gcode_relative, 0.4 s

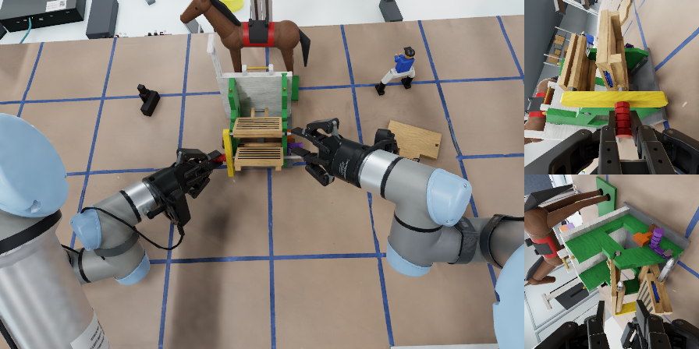R 519 -68 178, 60 68 -42, -59 2 -81, 39. L 529 119 91, 61 -73 -30, -43 2 -90, 20. Camera 175 -20 791, 40 4 -91, -2 -100 -5

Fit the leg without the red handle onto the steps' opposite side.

T1 G91 G1 X0.0 Y0.0 Z0.0 A0.0 B0.0 C0.0 S39.2
T2 G91 G1 X-0.3 Y-2.9 Z-0.1 A0.0 B0.0 C0.0 S0.0
